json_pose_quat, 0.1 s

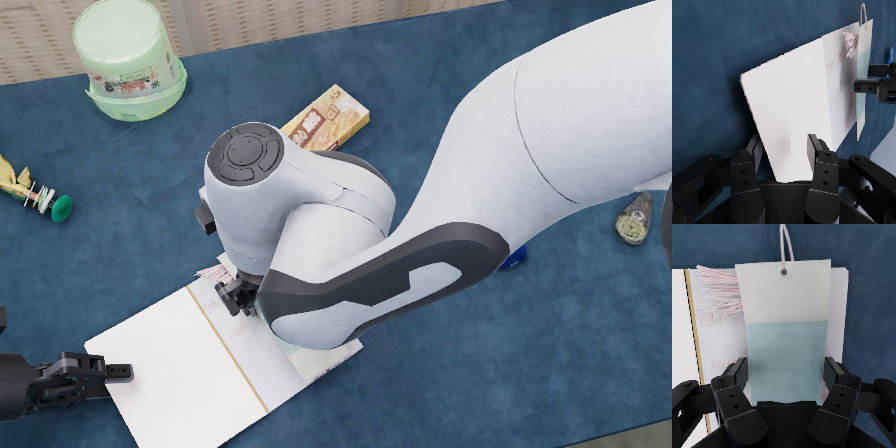R 454 14 35, 0 1 -100, 39 -92 -1, 66. L 380 232 35, 6 -76 -65, 5 -65 76, 42. Camera 119 3 859, 45 -10 -89, -21 -98 0
{"right": {"position": [0.454, 0.014, 0.035], "rotation": [0.003, -0.980, -0.201, 0.001], "gripper": 0.066}, "left": {"position": [0.380, 0.232, 0.035], "rotation": [0.418, 0.908, 0.036, 0.016], "gripper": 0.042}}

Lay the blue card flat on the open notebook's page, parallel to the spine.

{"right": {"position": [0.454, 0.013, 0.027], "rotation": [0.003, -0.980, -0.200, 0.000], "gripper": 0.026}, "left": {"rotation": [0.419, 0.907, 0.036, 0.016]}}
